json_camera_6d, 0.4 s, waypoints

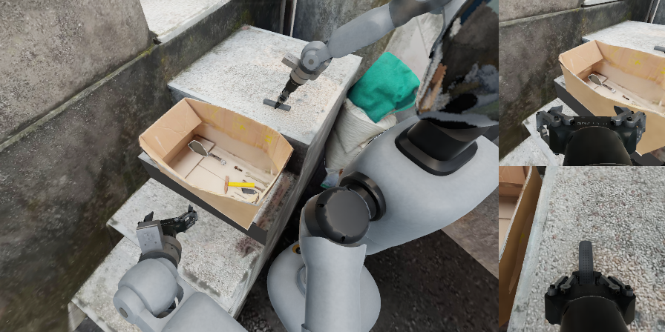R 126 -279 1096, -35 37 86, 46 -73 51, 24. L -223 121 686, -19 -32 93, 98 -17 14, 102. Camera 988, -1 -57 -82
{"right": {"position": [0.126, -0.279, 1.096], "rotation": [-0.814, -0.574, -0.086, 0.461, -0.730, 0.505], "gripper": 0.024}, "left": {"position": [-0.223, 0.121, 0.686], "rotation": [-0.114, -0.931, -0.346, 0.975, -0.171, 0.141], "gripper": 0.102}}

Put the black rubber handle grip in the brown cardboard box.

{"right": {"position": [0.125, -0.280, 1.093], "rotation": [-0.814, -0.575, -0.087, 0.461, -0.729, 0.506], "gripper": 0.000}, "left": {"position": [-0.223, 0.121, 0.686], "rotation": [-0.114, -0.931, -0.346, 0.975, -0.171, 0.141], "gripper": 0.102}}
